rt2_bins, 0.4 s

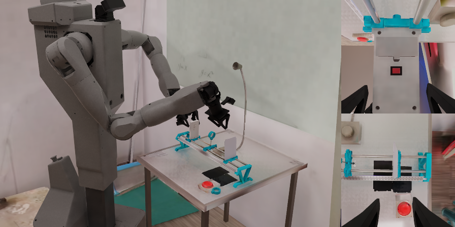R 676 26 288, 25 36 -90, 82 -57 0, 40. L 465 265 180, 69 -51 -51, 59 81 -1, 72. Camera 994 -1602 950, -31 89 -34, 94 33 0

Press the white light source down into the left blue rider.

0 128 128 128 128 128 128 140 101 152 157 128 128 128 48
